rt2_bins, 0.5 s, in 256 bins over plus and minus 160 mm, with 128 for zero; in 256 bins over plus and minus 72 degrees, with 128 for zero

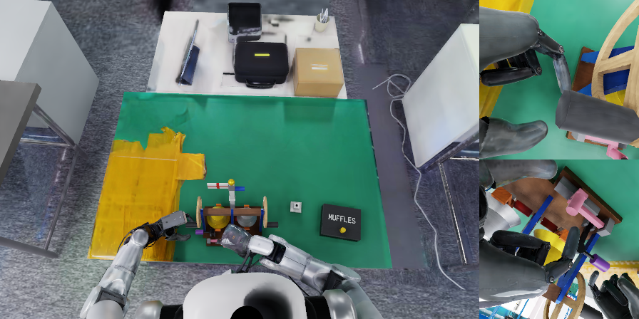R 293 44 62, 20 20 -96, 43 86 27, 57, tips 82 124 76, 42 147 148, 26 99 68, 2 107 71, -20 113 68. L 356 186 74, -32 -82 -47, -95 31 9, 36, tips 53 -123 94, 5 -134 149, -8 -97 68, -29 -99 69, -49 -98 67. Camera 79 14 1326, 41 -2 -91, -3 -100 1

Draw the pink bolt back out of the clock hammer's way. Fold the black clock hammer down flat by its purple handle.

0 129 129 118 128 128 128 120 128 128 128 128 128 128 128 128 128 128 128 128 128 128 128 124 120 122 128 128 127 147 128 128 128 128 128 128 128 128 128 128 128 128 128 128 128
